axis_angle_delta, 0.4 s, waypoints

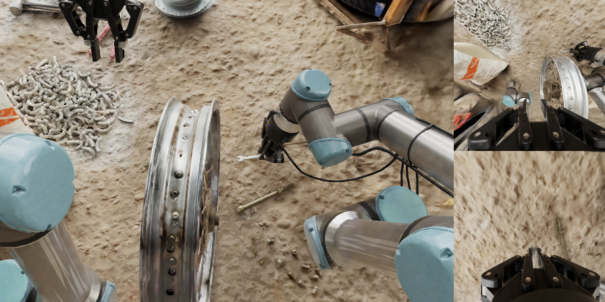R 254 -183 74, 2 25 -97, -100 6 0, 14. L 311 122 481, -54 14 -83, -26 -97 1, 36. Camera -197 7 1051, 44 -9 -90, -19 -98 0

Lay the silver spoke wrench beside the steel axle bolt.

right position: -6.2 -2.7 1.0; rotation: 0.01 0.00 1.00 36.5; gripper: 0.0
left position: 0.0 0.0 0.0; gripper: 3.6
